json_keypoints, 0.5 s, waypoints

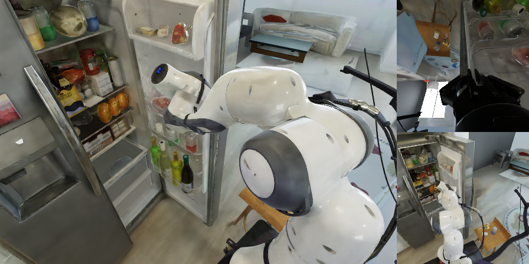R 565 -293 1211, 7 -64 -77, 99 10 1, 16. Camera 33 238 1756, 55 -51 -66, -68 -74 0
{"arm": {"points": [556.3, -216.8, 1302.9, 546.8, -294.9, 1210.5, 582.4, -291.3, 1210.8]}}

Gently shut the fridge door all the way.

{"arm": {"points": [571.2, -153.2, 1307.0, 558.6, -230.2, 1215.3, 578.6, -230.7, 1215.2]}}
